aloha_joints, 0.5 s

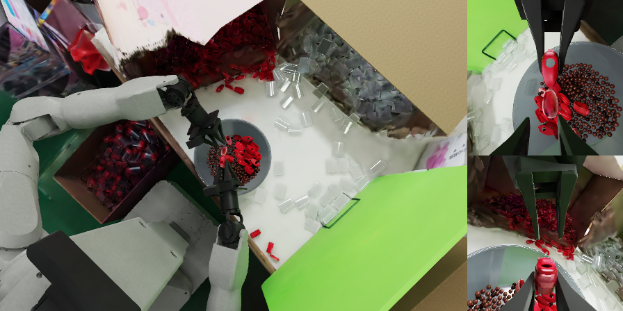R joints 15 -28 27 123 13 -4 19, 420 15 204, 63 76 -13, 71 -51 48, 18. L joints 20 47 -35 -110 1 -13 68, 460 75 217, -8 -80 -60, -73 46 -51, 27. Camera 385 -68 1225, 7 8 -99, 68 -74 -1
[0.348, 0.824, -0.611, -1.919, 0.019, -0.226, 1.184, 0.31, 0.261, -0.493, 0.463, 2.139, 0.229, -0.070, 0.324, 0.21]

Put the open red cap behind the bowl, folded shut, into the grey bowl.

[0.131, 0.832, -0.510, -1.953, -0.084, -0.227, 0.813, 0.00, 0.251, -0.323, 0.418, 2.112, 0.054, -0.288, 0.309, 0.06]
